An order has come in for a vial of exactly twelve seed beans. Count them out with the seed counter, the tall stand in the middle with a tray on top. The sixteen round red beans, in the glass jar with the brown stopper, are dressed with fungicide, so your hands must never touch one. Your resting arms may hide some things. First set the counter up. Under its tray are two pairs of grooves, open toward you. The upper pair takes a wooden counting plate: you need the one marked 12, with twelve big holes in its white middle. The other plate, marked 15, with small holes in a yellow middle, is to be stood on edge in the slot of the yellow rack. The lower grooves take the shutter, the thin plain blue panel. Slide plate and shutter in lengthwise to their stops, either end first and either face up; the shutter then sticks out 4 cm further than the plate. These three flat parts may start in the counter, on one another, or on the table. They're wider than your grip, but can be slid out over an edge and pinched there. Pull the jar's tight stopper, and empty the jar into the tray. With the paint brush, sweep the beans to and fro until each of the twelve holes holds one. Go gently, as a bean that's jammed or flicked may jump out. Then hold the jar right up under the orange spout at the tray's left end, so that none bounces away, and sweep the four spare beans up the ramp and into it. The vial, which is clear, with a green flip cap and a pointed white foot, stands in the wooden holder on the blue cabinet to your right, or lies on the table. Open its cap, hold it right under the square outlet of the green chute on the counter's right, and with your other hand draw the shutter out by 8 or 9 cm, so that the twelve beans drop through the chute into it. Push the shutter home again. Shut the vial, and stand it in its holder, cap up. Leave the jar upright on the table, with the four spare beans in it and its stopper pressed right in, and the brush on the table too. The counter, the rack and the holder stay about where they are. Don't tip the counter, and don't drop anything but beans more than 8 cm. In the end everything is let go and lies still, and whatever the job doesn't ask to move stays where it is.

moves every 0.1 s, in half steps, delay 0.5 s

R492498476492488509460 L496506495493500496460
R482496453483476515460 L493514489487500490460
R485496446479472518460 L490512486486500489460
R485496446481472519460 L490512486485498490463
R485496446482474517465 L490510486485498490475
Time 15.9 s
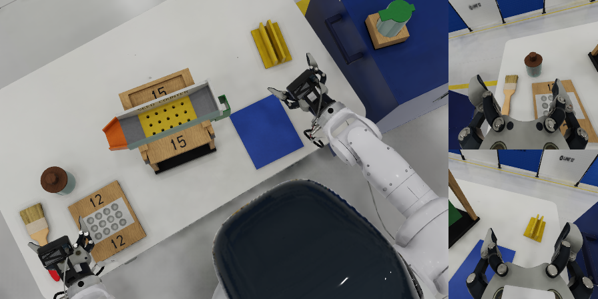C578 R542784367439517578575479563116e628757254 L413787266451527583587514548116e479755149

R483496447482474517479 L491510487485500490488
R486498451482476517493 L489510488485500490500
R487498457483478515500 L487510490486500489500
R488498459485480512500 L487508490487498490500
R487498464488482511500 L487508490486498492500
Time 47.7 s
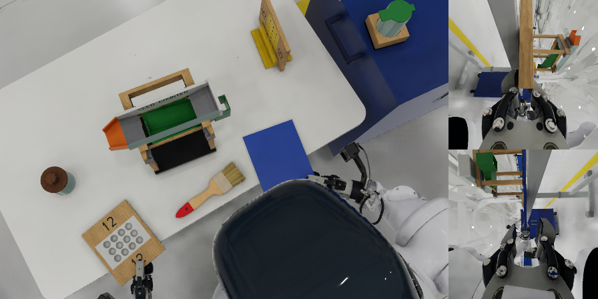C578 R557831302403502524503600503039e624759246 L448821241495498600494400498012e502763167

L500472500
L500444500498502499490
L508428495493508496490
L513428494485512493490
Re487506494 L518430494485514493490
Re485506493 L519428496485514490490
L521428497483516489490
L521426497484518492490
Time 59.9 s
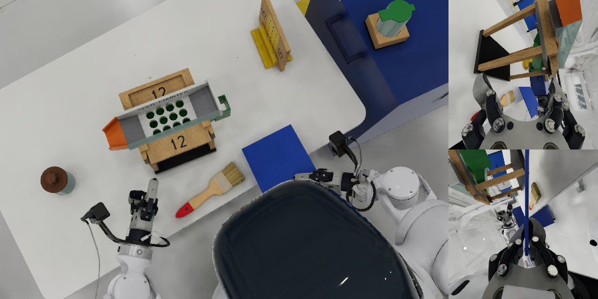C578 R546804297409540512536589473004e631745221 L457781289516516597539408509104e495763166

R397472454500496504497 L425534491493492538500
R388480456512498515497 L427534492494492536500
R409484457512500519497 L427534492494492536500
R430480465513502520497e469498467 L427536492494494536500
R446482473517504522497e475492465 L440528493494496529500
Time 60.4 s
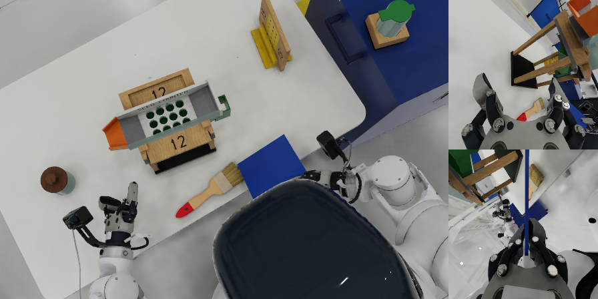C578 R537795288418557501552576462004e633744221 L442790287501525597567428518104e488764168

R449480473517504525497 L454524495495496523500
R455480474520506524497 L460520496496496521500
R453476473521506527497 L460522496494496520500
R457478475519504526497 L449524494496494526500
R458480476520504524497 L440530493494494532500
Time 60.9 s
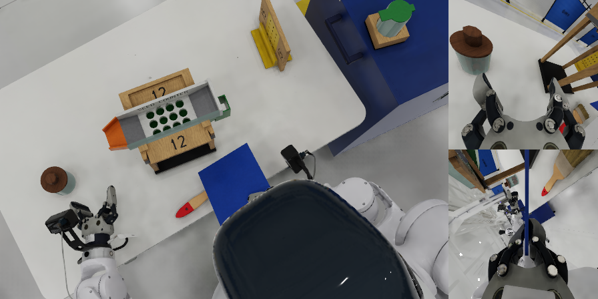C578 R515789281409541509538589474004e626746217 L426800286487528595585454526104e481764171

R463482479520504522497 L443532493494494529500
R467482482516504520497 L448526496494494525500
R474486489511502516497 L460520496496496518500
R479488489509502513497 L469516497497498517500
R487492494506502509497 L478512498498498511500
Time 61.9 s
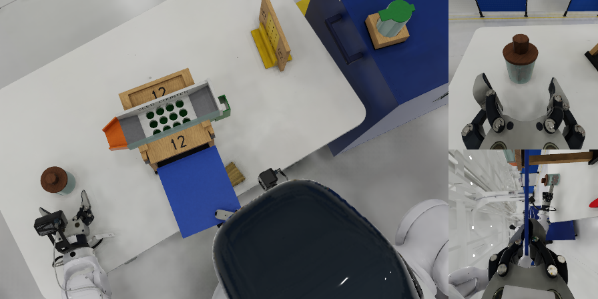C578 R497779275403502522502600502004e618747212 L407812285468525591593492535104e470762178

hold
hold
hold
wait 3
R495498511501502503497 L492504521
R489494521 L485508540
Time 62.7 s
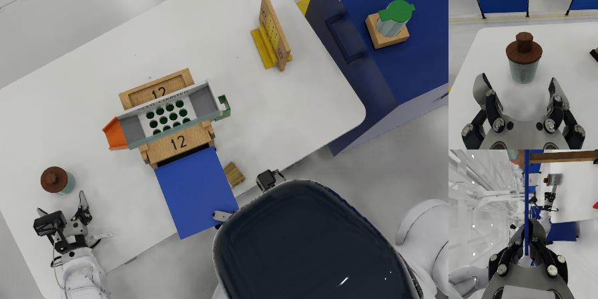C578 R496778275403501522501600503004e617748212 L406813284467525591593494536104e469762181

R487494528 L483506553
R490496524 L484508552
R495500516 L490506534
R496502510 L492504528
R499502506 L491506525
R500502504 L492504528
R500502504 L494502525
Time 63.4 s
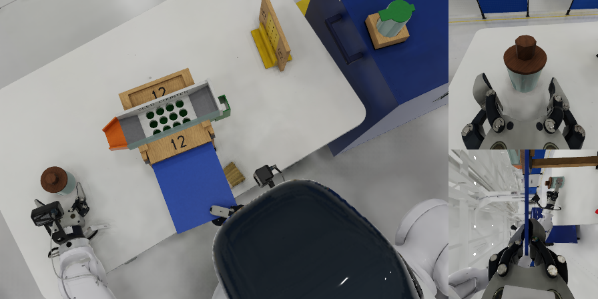C578 R494777278403500523500600504004e615749213 L403815292467525591593494536104e465761189

R498502503 L498502515
R498504503 L500500507498500499460
R499504506 L502500504498500499460
R495502511 L503498502500500500460
R494502513 L502500501500500500460
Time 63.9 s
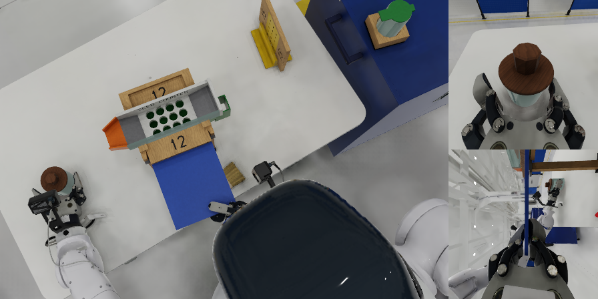C578 R494777280403499523500600504004e614750214 L400816298467525591593494536104e462758197

R495500516 L502500501501500498460
R496500514 L502500501501500498460
R497500508
hold
hold
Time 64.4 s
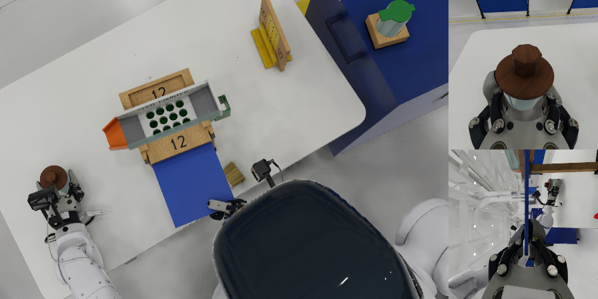C578 R493778281403499523500600504004e614751215 L400816299467526591593494536076e461758199

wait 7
R492500516
R486500534
R482498548
R481498549
R479498553
R480498551
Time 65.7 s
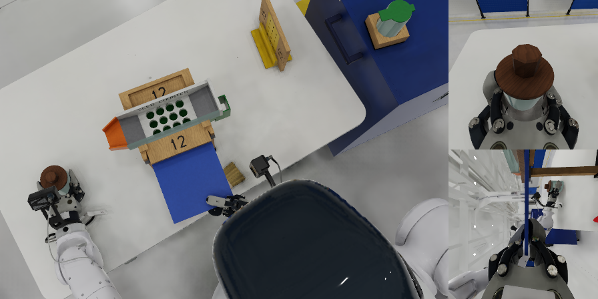C578 R492778284403499523500600503004e612754218 L400816299467526591593494536076e461758199

R489498533
R489498529
R487500528
R488498530
R492500521
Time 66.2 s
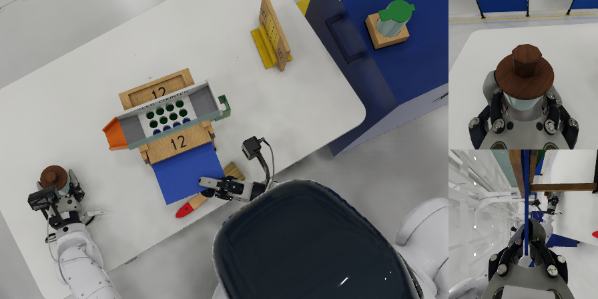C578 R487778296403500523500600503004e606759224 L400816299467526591593494536076e461758199

R494500517
R495500516
R495500516
R495500511
R495500511
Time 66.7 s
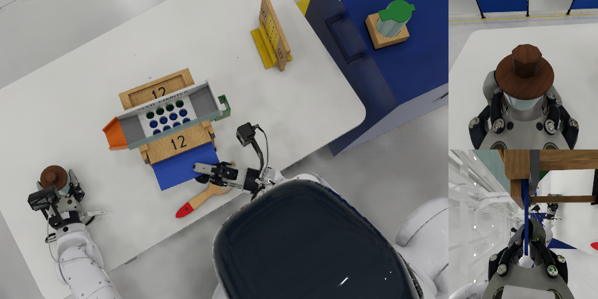C578 R484777302403499523500600504004e603762229 L400816299467526591593494536076e461758199

R494500513
R494500513
R497500508
hold
hold
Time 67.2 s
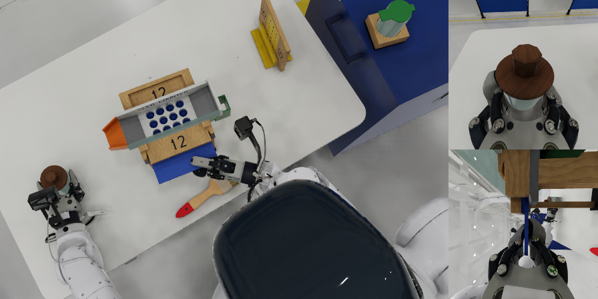C578 R483778306403499523500600504004e601763232 L400816299467526591593494536076e461758199

hold
hold
hold
hold
hold
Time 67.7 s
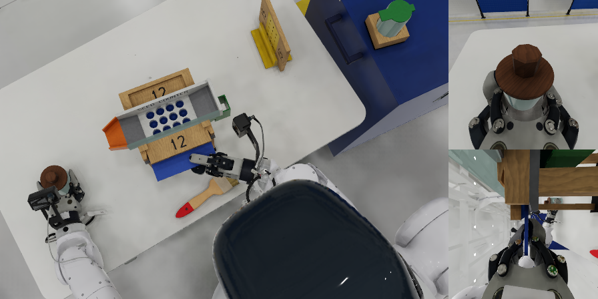C578 R482778307403499523500600504004e600764233 L400816299467526591593494536076e462758196

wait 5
R501498503500502500527 L504478498
R501498503500502500527 L507456497500502500490
R501500503501502498521 L546456484502510501490
R500502500501500498505 L584470472503518502490
R533502488503498499500 L610492463500522500490
R566504478506496499500 L613494462500524500490
R556510471513490494531 L613488462501524498490
R528510470520484494531 L613484459501524498490
R508508468528480494520 L611480458501524498490
R501510465531476491500 L612478457501524498490
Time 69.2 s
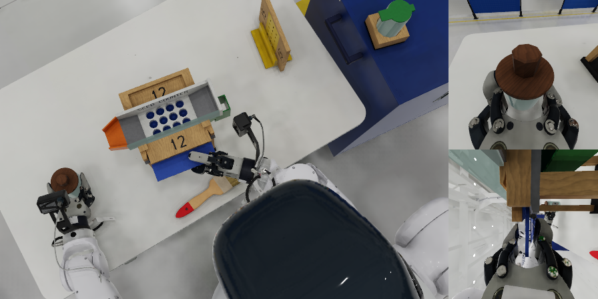C578 R484777307403499523500600505030e602763233 L415810294477527594596493526076e468761183

R496510465531474491500 L611482458501526498490
R495510466533476492500 L611486458501528498490
R495508474526480493500 L613496459501532498490
R497506479519484496500 L615506459501536498490
R497506482518486497500 L613516459499540497490
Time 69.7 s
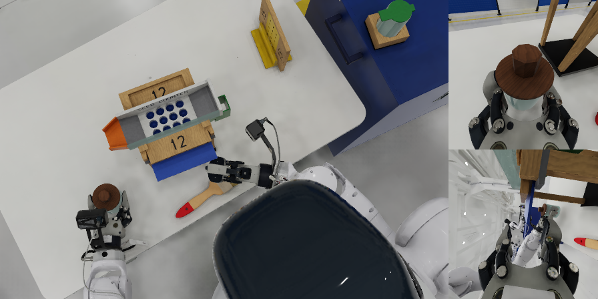C578 R491778299400500509502597524060e611762235 L443807283498526596599491505075e475761165

R496508481518486494500 L612518461499540497490
R495508478523482493500 L563512478501524498490e495498497
R493508474530478493500 L518502494501508498490
R493510474530476493500 L496496502
R492510476530476493500 L495494504
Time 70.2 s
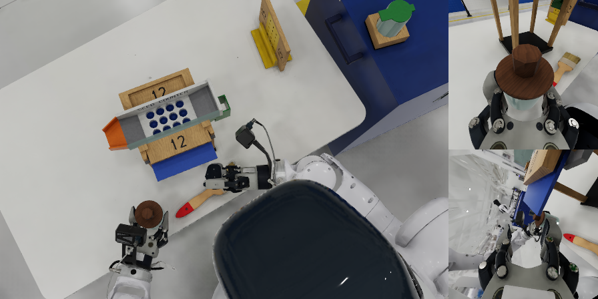C578 R490779294400505493501589545060e613763243 L471807271527526593596489475075e476757154

R490512478530478493500 L498494503
R489512476530478493500 L498494503
R489512476530476493500 L498494503
R489512479530474493500 L499496502
R488512481530476493500
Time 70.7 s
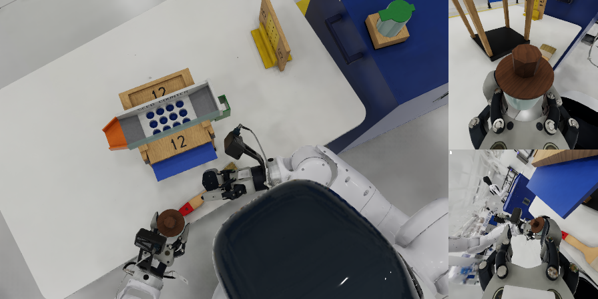C578 R488780288404515477496576565060e613764251 L478810267537526589593488465075e475756153

R487512483532478494500
R487512483530476493500
R489512484530476493500
R485512486532476494500
R483512485530476493500
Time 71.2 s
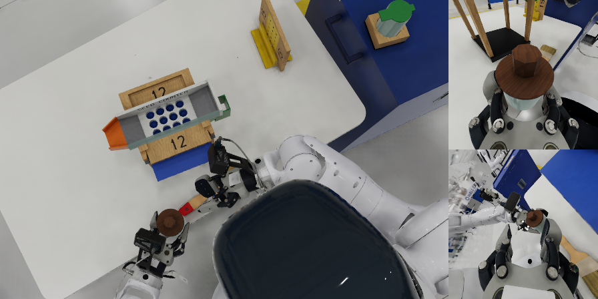C578 R484783282411528464485557581060e610765261 L478809268537525589593488465075e475756153

R486508489525480494500
R489506491521484497500
R491508492519486496500
R491506492518488494500
R484506492524482496500
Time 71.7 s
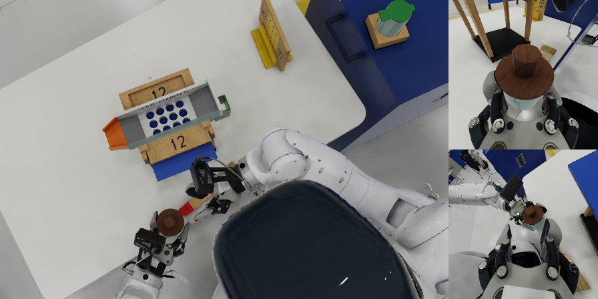C578 R480785278422545456470534589060e605765270 L478809268537525589593488465075e475756153

R479510492529476495500
R478510493530476493500
R480508494528480494500
R483506494524482496500e472482541
R485506493522482495500e477480545
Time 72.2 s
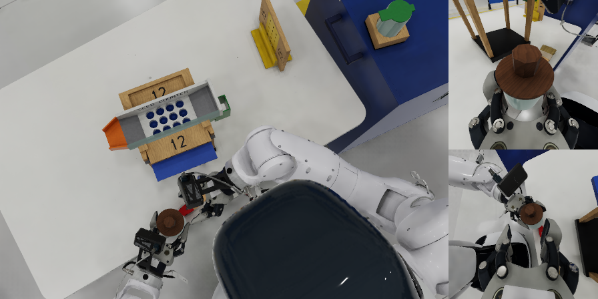C578 R477787275430556456459519589060e598764276 L478809268537525589593488465075e475756153

R491508499519486496500
R493506500514490497500
R495504497508494498500
R495504497506496499500e494486525
R498504499e500488523
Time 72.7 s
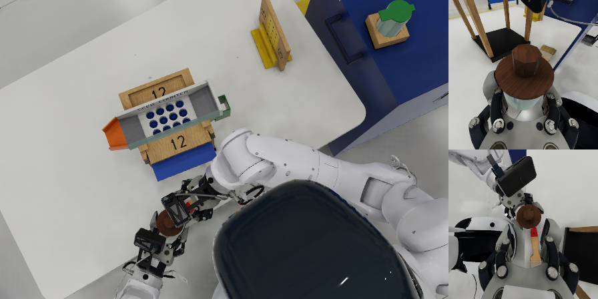C578 R472789273441569458444502583060e590761284 L478809268537525589593488465075e475756153

R502504504
hold
hold
hold
hold
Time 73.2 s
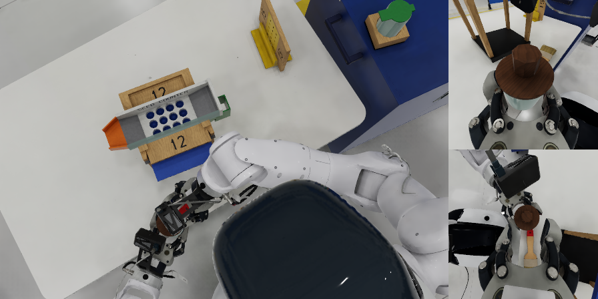C578 R471789273444573461440497580060e587759288 L478809268537525589593488465075e475756153

hold
R487518490
R473538479
R470546469501498498500
R476540471
R482528479e486498500
R493514489500500500460e496496507
R498504499500500500460
R502502501500500500460
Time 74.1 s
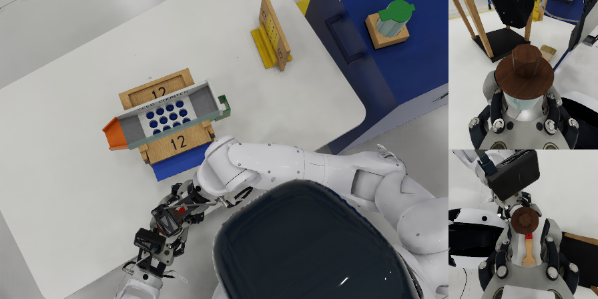C578 R467796270444574462440496580060e585759288 L478809268537525589593488465075e475756153

R502502501500498500471
R501502498500498500474
R501504498501500498474
R501502498501500498474
R503494499
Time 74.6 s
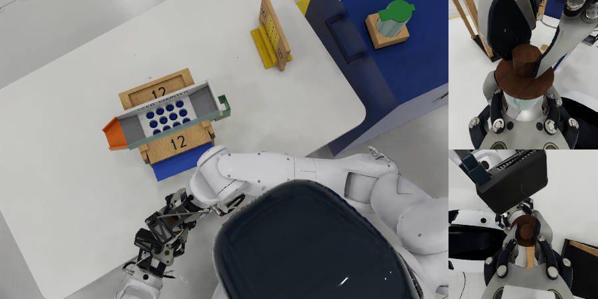C578 R464799268444573461439496580028e582759287 L478809268537526589593488465075e475756153

R501486498
R500480500
R498474499 L496502500
R498464499 L496504500
R497456498 L497508498
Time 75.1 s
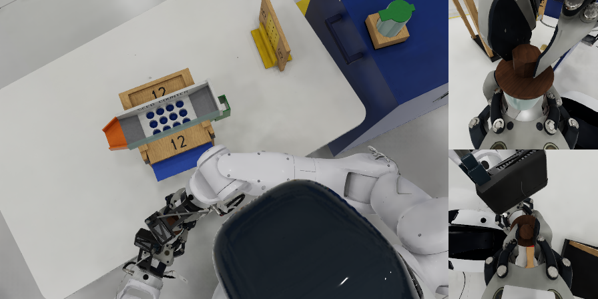C578 R464799268445574461439496579028e582759288 L478809268537525589593488465075e475756153

R495468497 L497506498
R494486501
R497494501
R497494501
R496494502
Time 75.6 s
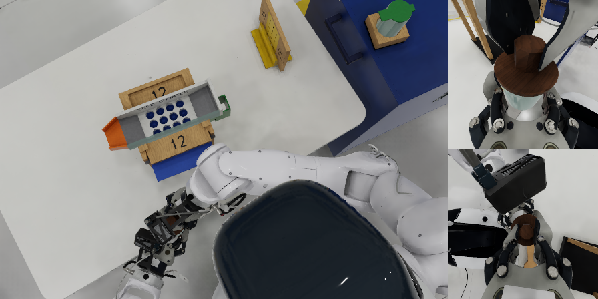C578 R465793267446574461439497579028e582758288 L478809268537525590593488465075e475756153

R497496501
R497496501
hold
hold
hold
hold
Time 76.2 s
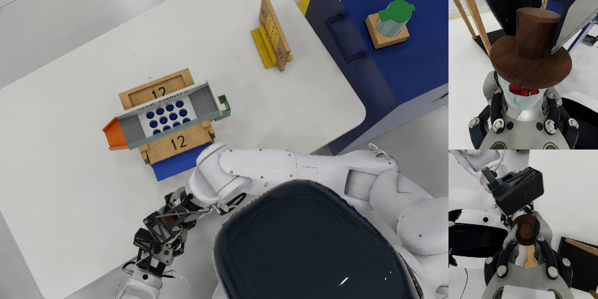C578 R465791268445574461439496579028e583758289 L478809268537525589593488465075e474756153

R526508511 L455508489501498506490
R551516520500502500490 L409514479504496509490
R566526527500504500490 L382514478503494511490
R567524525500504500490 L384506482503494511490
R567524528501506498490 L403476496502494508490
R565524529 L419450508501496506490
R564526530498506499490 L443430519e464478494
R561526534500508500490 L457428523e466476490
R560526535501508498490e566476511 L471420527502500501490
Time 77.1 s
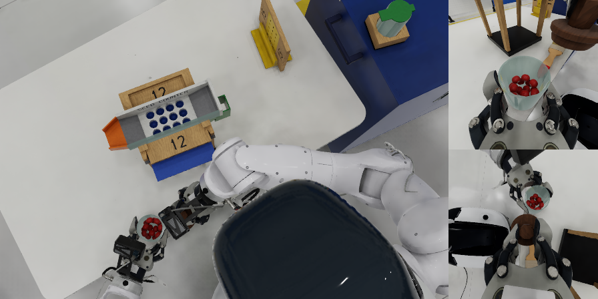C578 R475794272444574462441496580028e593758290 L460811264533525591594495467075e468754154

R560526535501510498490e563474513 L475410532503498499490
R558526539501510498490 L478396538
R558526539499510497490 L483392539503500499490e464472494
R553524543501512498490 L485388540e454466497
R552526545501510498490 L483388542503500499490
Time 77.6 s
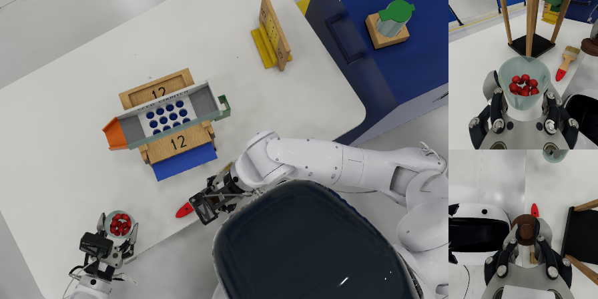C578 R490800281441573466446496584028e609755290 L447796268531526591595496469075e459749154

R551526546499510497490 L485390543
R549526550501510498490 L482388543
R547526553501508498490 L487394544
R546526555499508497490 L493404545e461480528
R545526561501508498490 L501420548501502506490e464484534
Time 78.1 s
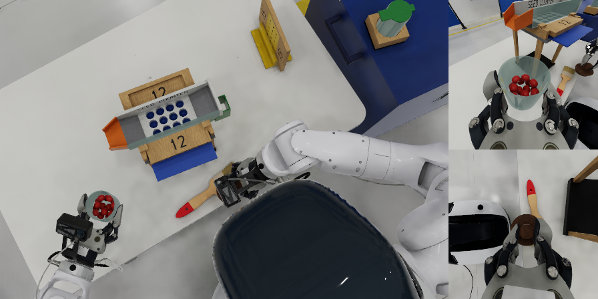C578 R503805291438574472454495589028e622749291 L442770277531524592595494469075e452744154

R543526560e517474518 L509434550499504509490
R539524558499504497490e511474521 L521446558498506511490
R537524558502504497490 L531454567497506512490
R527522540 L548476575497510517490
R519524526 L559492579496512521490
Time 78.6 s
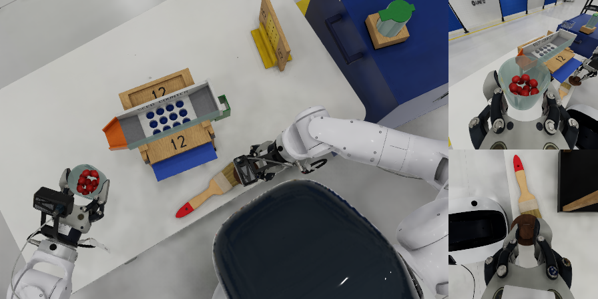C578 R514810305437574477461495592028e629745292 L440747288531524592595495469075e444741161

R511520516 L564514575493512522490
R506518509498502499490e497492512 L565522574493512522490
R503516502e498490515 L559524565493510519490
R506516501 L554520557494508517490
R504514500 L541514547496506514490
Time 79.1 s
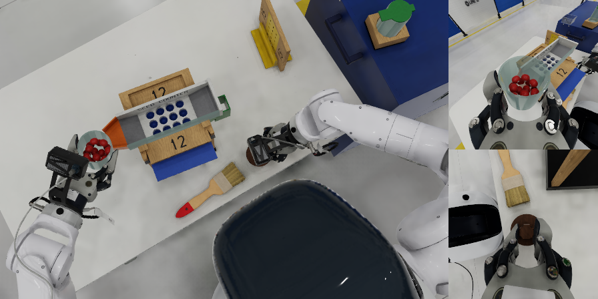C578 R521816317437575479463495593028e630741295 L450741304533534588593507463075e440742176

R503512499 L533510537496506510490
R500508500 L520508524499504506490
R500506500 L513504517500502504490
Re501490510 L504502509
R504502498e501490510 L501498506
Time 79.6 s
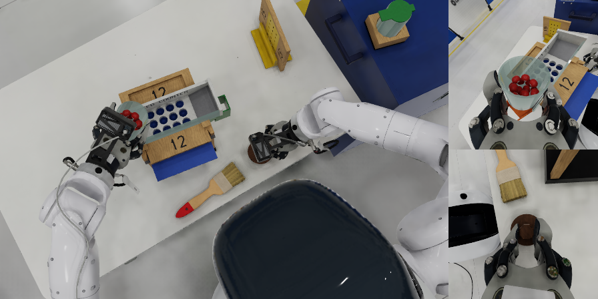C578 R522820318437575479464496593028e629740297 L464748319533545583587520454075e441744192

R506504499
R504504500
hold
hold
hold
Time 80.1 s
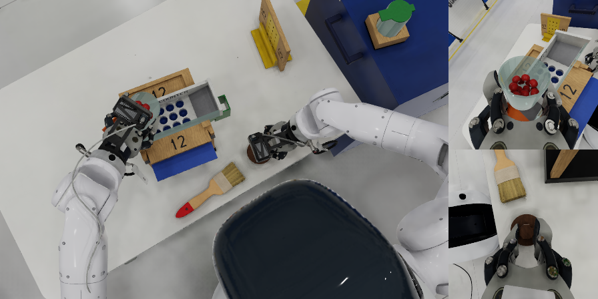C578 R521820318437574479464496593028e629740297 L466749322533547582585523452075e442744198

hold
L496500500497500517490
L494500499495500535490
L497496498496502540490
L499498497494502539490
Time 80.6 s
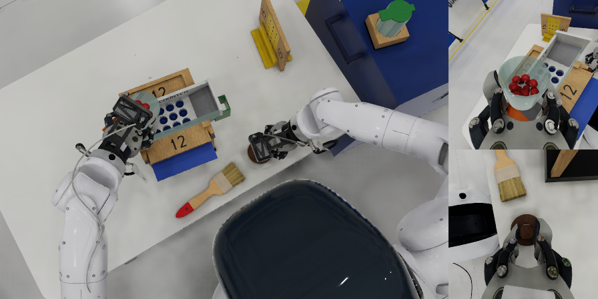C578 R521820319437574479464496593028e629740298 L466749322533547582585523452075e442743198

L501498498494500539490
L503498499494502539490
L506500501494502539490
L508500503493502541490
L513500501494502539490
